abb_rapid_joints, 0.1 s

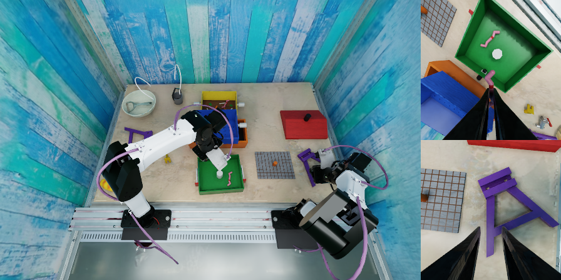R joints -46 62 27 -35 -24 -48, 194 -409 52, 50 5 -86, 10 -99 0, 32. L joints -47 99 84 -67 6 92, 226 36 138, 2 -18 -98, -65 75 -15, 7. Camera -108 22 852, 49 3 -87, 1 -100 -2
T_ROB_R: MoveAbsJ [-46.2,62.3,27.3,-35.3,-23.8,-47.7], vmax, fine, tool0;
T_ROB_R: g_MoveTo 32.2;
T_ROB_L: MoveAbsJ [-47.5,99.2,84.5,-66.7,5.8,91.9], vmax, fine, tool0;
T_ROB_L: g_MoveTo 7.4;

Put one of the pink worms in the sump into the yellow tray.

T_ROB_R: g_MoveTo 31.8;
T_ROB_L: MoveAbsJ [-42.7,101.8,99.0,-75.0,4.0,87.6], vmax, fine, tool0;
T_ROB_L: g_MoveTo 6.2;
